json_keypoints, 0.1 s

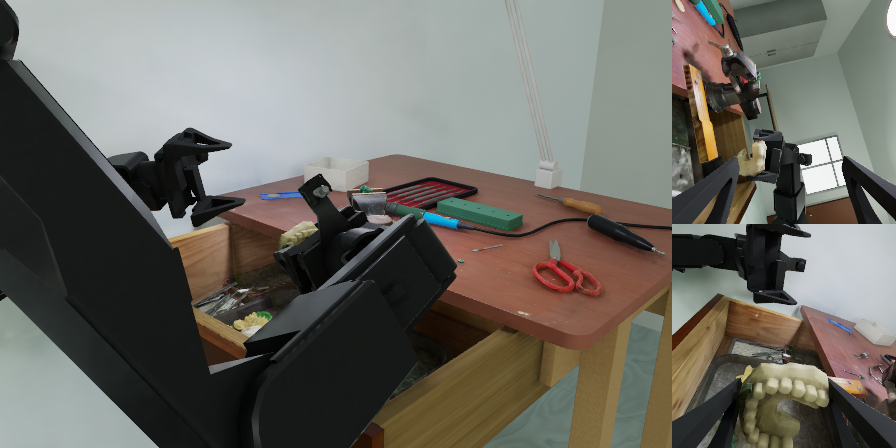R 441 -85 57, 11 98 -14, 94 -6 35, 65. L 445 68 120, 54 -83 12, -21 0 98, 84. Camera -75 -667 352, 67 67 -33, 71 -71 0
{"right": {"points": [427.2, -203.0, 73.2, 400.7, -82.4, 41.8, 480.7, -87.4, 71.4]}, "left": {"points": [379.9, 167.8, 105.5, 433.9, 68.2, 170.6, 455.8, 67.8, 69.4]}}

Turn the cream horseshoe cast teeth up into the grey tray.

{"right": {"points": [424.7, -211.1, 67.1, 423.2, -100.5, 15.6, 465.6, -102.9, 28.3]}, "left": {"points": [383.1, 164.8, 111.8, 435.7, 65.7, 179.5, 459.3, 64.0, 77.0]}}
